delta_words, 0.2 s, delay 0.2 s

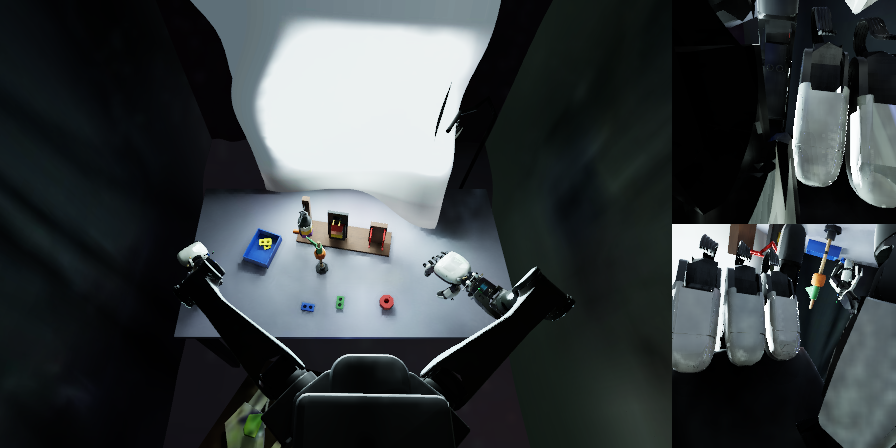R 320 1141 457, -66 73 -19, 49 22 -85, 55, tips 42 116 75, 45 36 81, 22 79 11, 36 77 -2, 48 77 -19. L -449 1235 558, 28 91 30, -75 1 67, 18, tips 20 -95 79, 21 -49 80, 16 -73 18, 32 -72 8, 49 -71 -4. Camera 1248, 0 86 51, 100 0 0

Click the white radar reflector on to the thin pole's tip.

R right 0 open 5t500500500i500500500 L left 5 up 16 near 4 tipaway 0 close 18
